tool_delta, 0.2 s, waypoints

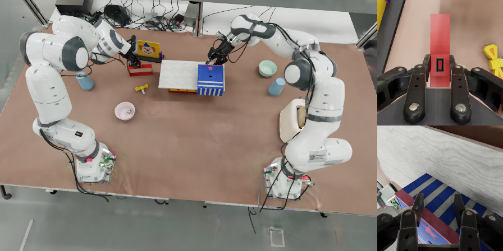R 150 1027 853, -61 72 -34, 76 64 -1, 40. L -301 1093 906, 42 91 4, 11 -1 -99, 24. Camera 1190, 2 92 40, 100 -2 0

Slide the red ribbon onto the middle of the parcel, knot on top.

R501501498500500500499 L502500496500500500476
